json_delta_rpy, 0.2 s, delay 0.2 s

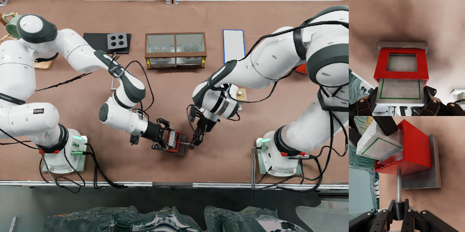R -14 -103 46, -62 43 -66, 70 -9 -71, 21. L 5 -7 96, -10 -70 -71, 99 -14 -1, 75. Camera -234 -27 1034, 36 1 -93, 1 -100 -1

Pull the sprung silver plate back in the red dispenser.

{"right": {"grip": 0.00}, "left": {"position": {"x": -0.5, "y": 0.6, "z": -1.4}, "rotation": {"roll": -0.2, "pitch": 0.1, "yaw": -0.2}, "grip": 0.99}}
